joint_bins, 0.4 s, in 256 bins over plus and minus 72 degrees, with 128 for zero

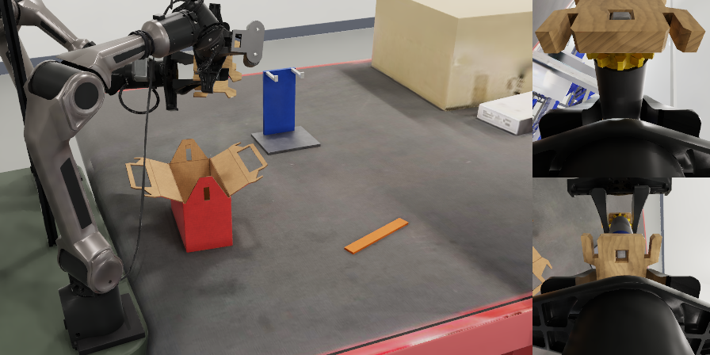R joints 25 87 -84 42 50 38, 323 -22 334, 36 78 -51, 23 46 86, 58. L joints -31 80 -30 9 -53 51, 317 67 287, 76 -63 16, 22 48 85, 38. Camera -63 -1136 692, 35 81 -47, 92 -40 0

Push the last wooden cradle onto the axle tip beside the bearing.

130 131 128 128 124 127 134 128 128 128 128 128 128 73
